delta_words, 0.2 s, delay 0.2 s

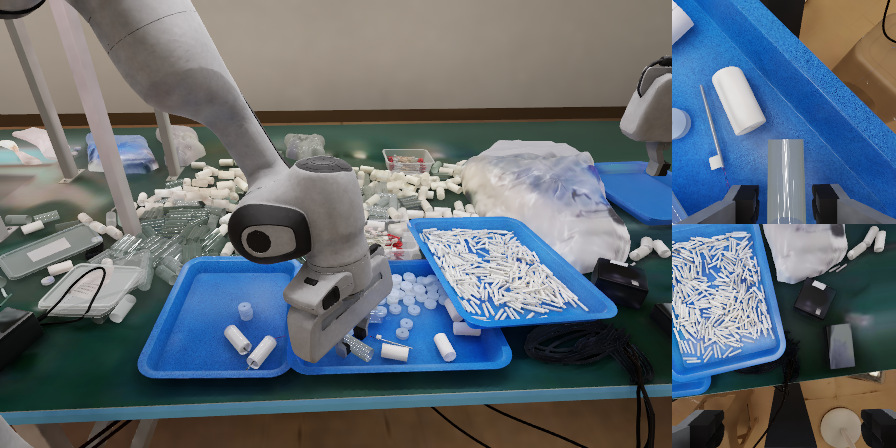R 445 196 457, 0 100 -3, 100 0 -8, 78. L 25 474 436, 15 98 -12, -64 0 -77, 31. Camera 498, 0 52 86, 100 0 0

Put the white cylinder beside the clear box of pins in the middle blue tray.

L left 6 up 35 away 7 ccw 1 open 19
